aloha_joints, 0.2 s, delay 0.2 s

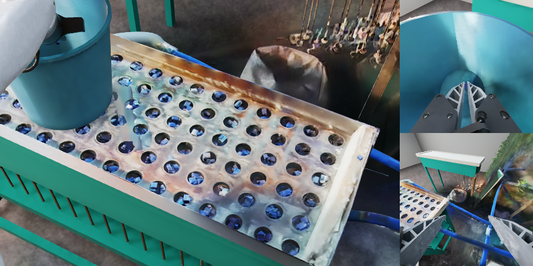R joints -62 -27 71 -104 73 53 -8, 554 -292 240, 78 22 -59, 29 -96 2, 82. L joints -5 -41 21 -35 -119 45 18, 620 567 180, 52 29 -80, 47 -88 -1, 5. Camera 3 2 865, 57 23 -79, 36 -93 -2
[-0.089, -0.719, 0.365, -0.616, -2.085, 0.792, 0.306, 0.06, -1.076, -0.469, 1.246, -1.816, 1.274, 0.919, -0.134, 0.99]

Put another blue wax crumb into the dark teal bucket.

[-0.040, -0.774, 0.370, -0.510, -2.094, 0.812, 0.272, 0.00, -1.076, -0.469, 1.246, -1.816, 1.274, 0.919, -0.134, 0.99]
